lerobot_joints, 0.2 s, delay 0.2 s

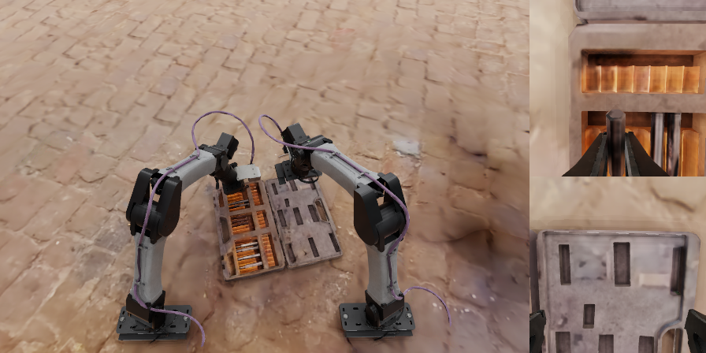R joints 27 119 98 -51 5 13, 428 -106 118, 32 7 -95, 24 -97 1, 90. L joints -23 126 94 -44 17 52, 417 81 59, 11 -36 -93, -97 -23 -3, 11. Camera -121 0 933, 56 0 -83, -1 -100 0
{"right_j1.pos": 27.1, "right_j2.pos": 118.8, "right_j3.pos": 97.7, "right_j4.pos": -50.6, "right_j5.pos": 4.8, "right_j6.pos": 12.5, "right_grip.pos": 100, "left_j1.pos": -23.2, "left_j2.pos": 125.9, "left_j3.pos": 94.0, "left_j4.pos": -43.8, "left_j5.pos": 16.5, "left_j6.pos": 52.0, "left_grip.pos": 12}

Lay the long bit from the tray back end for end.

{"right_j1.pos": 27.1, "right_j2.pos": 118.8, "right_j3.pos": 97.7, "right_j4.pos": -50.6, "right_j5.pos": 4.8, "right_j6.pos": 12.5, "right_grip.pos": 100, "left_j1.pos": -23.2, "left_j2.pos": 127.9, "left_j3.pos": 93.7, "left_j4.pos": -46.1, "left_j5.pos": 12.4, "left_j6.pos": 53.0, "left_grip.pos": 8}
